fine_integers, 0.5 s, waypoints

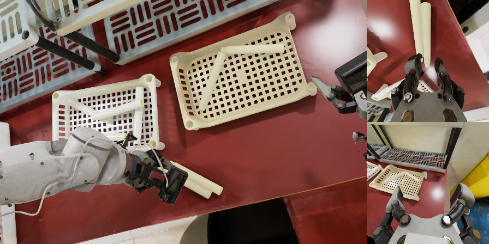R 357 -355 201, 93 24 -28, 26 -97 2, 120. L 263 74 43, -16 -20 -97, -76 65 -1, 29. Camera 169 -267 857, 23 30 -93, -22 -91 -35
35720,-35511,20150,-23802,-3306,-17987,12020,26313,7435,4266,12129,-26400,1687,2935

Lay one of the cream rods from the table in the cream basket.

35720,-35511,20150,-23802,-3306,-17987,12020,26265,7429,1626,12140,-26386,1650,2580
